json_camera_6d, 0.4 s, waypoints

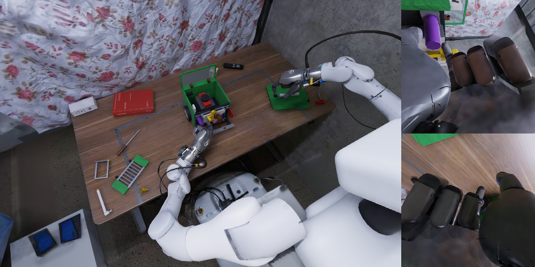R 404 -196 1013, 0 51 86, 61 68 -41, 29, tips -63 -142 232, -62 -181 230, -25 -142 141, -5 -144 132, 11 -151 128. L 4 -49 1011, -25 -77 58, 62 -59 -52, 34, tips -72 142 216, -73 188 220, -35 149 126, -22 154 116, -3 163 109. Camera 963, 0 -51 -86
{"right": {"position": [0.404, -0.196, 1.013], "rotation": [0.795, -0.523, 0.306, 0.606, 0.684, -0.406], "gripper": 0.029, "thumb": [-0.063, -0.142, 0.232], "index": [-0.062, -0.181, 0.230], "middle": [-0.025, -0.142, 0.141], "ring": [-0.005, -0.144, 0.132], "little": [0.011, -0.151, 0.128]}, "left": {"position": [0.004, -0.049, 1.011], "rotation": [-0.744, -0.227, -0.628, 0.618, -0.590, -0.519], "gripper": 0.034, "thumb": [-0.072, 0.142, 0.216], "index": [-0.073, 0.188, 0.220], "middle": [-0.035, 0.149, 0.126], "ring": [-0.022, 0.154, 0.116], "little": [-0.003, 0.163, 0.109]}}

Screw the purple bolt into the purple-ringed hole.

{"right": {"position": [0.404, -0.196, 1.012], "rotation": [0.796, -0.523, 0.306, 0.606, 0.684, -0.406], "gripper": 0.030, "thumb": [-0.063, -0.143, 0.232], "index": [-0.062, -0.181, 0.230], "middle": [-0.025, -0.142, 0.141], "ring": [-0.005, -0.144, 0.132], "little": [0.011, -0.151, 0.128]}, "left": {"position": [0.003, -0.049, 1.012], "rotation": [-0.744, -0.226, -0.629, 0.616, -0.598, -0.513], "gripper": 0.000, "thumb": [-0.067, 0.150, 0.214], "index": [-0.069, 0.181, 0.218], "middle": [-0.035, 0.149, 0.126], "ring": [-0.022, 0.154, 0.116], "little": [-0.003, 0.163, 0.109]}}
